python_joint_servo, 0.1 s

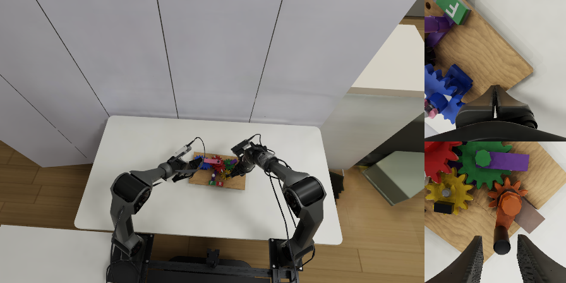R joints 32 107 -67 -2 46 -9, 326 -129 87, 11 8 -99, 61 -79 0, 30. L joints -29 110 -55 0 20 -67, 335 103 33, 29 -19 -94, -55 77 -32, 0. Camera -95 6 1091, 49 0 -87, 3 -100 1
right.servo_j([0.552, 1.863, -1.165, -0.032, 0.800, -0.158])
right.gripper.move(0.030)
left.servo_j([-0.502, 1.917, -0.966, -0.006, 0.347, -1.169])
left.gripper.move(0.000)

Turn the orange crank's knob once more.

right.servo_j([0.548, 1.870, -1.160, -0.026, 0.775, -0.167])
left.servo_j([-0.502, 1.954, -0.939, -0.002, 0.368, -1.172])
